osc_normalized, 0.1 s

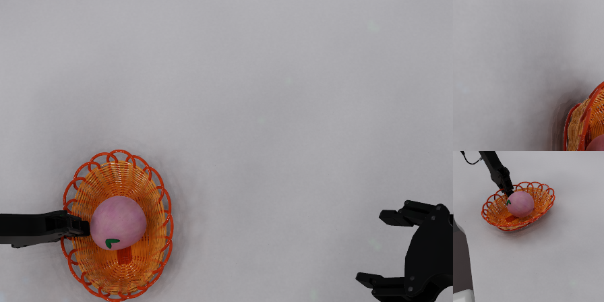R 273 -121 165, 19 62 -76, 95 -30 0, 61. L 287 208 34, 28 -56 -78, 15 -78 61, 7. Camera 105 10 781, 38 5 -93, 12 -99 0

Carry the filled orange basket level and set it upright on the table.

[-0.004, -0.005, -0.004, -0.004, -0.006, 0.009, -0.99, -0.001, 0.000, -0.003, -0.001, 0.005, 0.009, 0.34]
